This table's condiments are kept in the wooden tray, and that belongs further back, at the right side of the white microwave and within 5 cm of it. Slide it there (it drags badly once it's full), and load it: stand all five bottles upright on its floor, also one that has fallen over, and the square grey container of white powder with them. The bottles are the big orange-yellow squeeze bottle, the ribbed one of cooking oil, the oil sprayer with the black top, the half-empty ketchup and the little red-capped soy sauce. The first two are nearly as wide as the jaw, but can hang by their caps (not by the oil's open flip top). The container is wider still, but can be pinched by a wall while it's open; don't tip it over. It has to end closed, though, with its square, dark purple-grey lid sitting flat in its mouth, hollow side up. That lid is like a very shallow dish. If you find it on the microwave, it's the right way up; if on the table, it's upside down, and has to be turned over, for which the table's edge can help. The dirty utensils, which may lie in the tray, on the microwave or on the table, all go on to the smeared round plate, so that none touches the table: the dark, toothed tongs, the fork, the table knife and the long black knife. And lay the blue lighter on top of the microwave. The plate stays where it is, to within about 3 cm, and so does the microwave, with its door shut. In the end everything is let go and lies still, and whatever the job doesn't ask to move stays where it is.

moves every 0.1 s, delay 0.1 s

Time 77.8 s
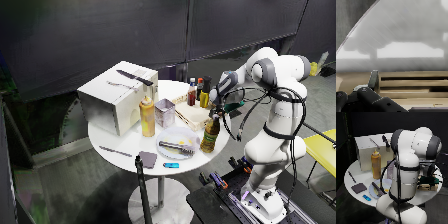C539 R579756544494600506418499442089e607617452

R470499541503504501500
R471499543504503501500
R472499544504502501500
R474499546504501501500
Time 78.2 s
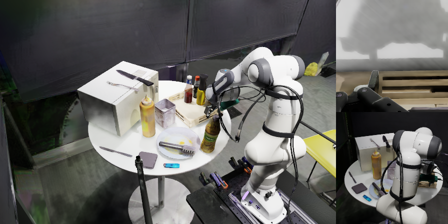C539 R573756552493599509417499445089e605619457

R475499546504501501500
R477499548504499502500
R478499548504498502500
R480499549504497502500
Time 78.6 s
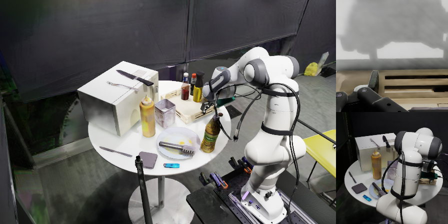C539 R569756561491599512417499444089e603622463

R482499549504495502500
R484499550504494502500
R485499550504493503500
R487499550504492503500
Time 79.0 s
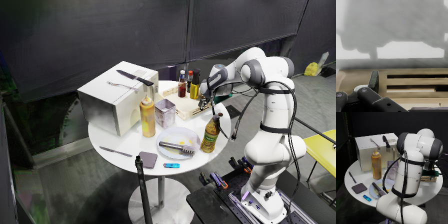C539 R565756572489598515419500441089e602627469

R487499549503491503500
R487499549503490503500
R487499548503490503500
R485500547502489502500
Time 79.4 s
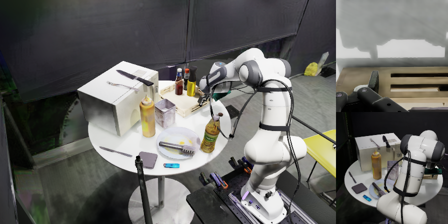C539 R564755583485597518424500435089e603631475

R484500546502489502500
R483500546502489503500
R481500546502488503500
R480500545501489504500
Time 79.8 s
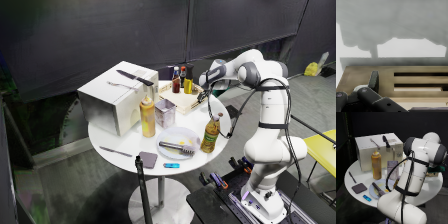C539 R563755594481596520430501428089e604637481

R478501544501489504500
R475501543502490504500
R473501543502490504500
R470502541503490505500
